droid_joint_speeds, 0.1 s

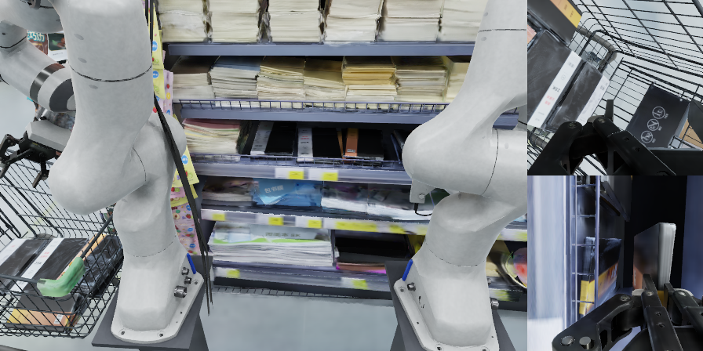R joints -16 20 -10 -166 144 95 -90, 446 -366 90, 97 18 -19, 19 1 98, 10. L joints 59 -16 -10 -160 66 135 -40, 153 685 182, -42 58 -70, -41 57 71, 70. Camera -525 -3 700, 80 9 -59, 8 -100 -5

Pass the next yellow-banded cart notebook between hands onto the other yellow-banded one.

[0.04, 0.01, 0.05, 0.13, 0.08, 0.21, 0.08, 1.00, 0.00, 0.00, 0.00, 0.00, 0.00, 0.00, 0.00, 0.21]
